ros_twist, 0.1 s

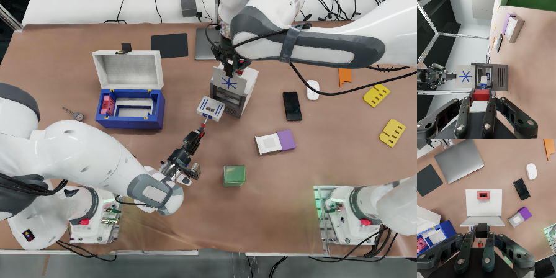R 433 -30 335, 0 0 -100, -44 -90 0, 27. L 273 80 158, 82 -57 -6, -10 -3 -99, 36. Camera -16 32 933, 31 2 -95, 0 -100 -2

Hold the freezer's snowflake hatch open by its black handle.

right_twist: {linear: {x: 0.000, y: 0.000, z: 0.000}, angular: {x: 0.00, y: 0.00, z: 0.00}}
right_gripper: {position: 0.000}
left_twist: {linear: {x: -0.001, y: 0.084, z: 0.052}, angular: {x: -0.07, y: 0.45, z: 0.56}}
left_gripper: {position: 0.000}
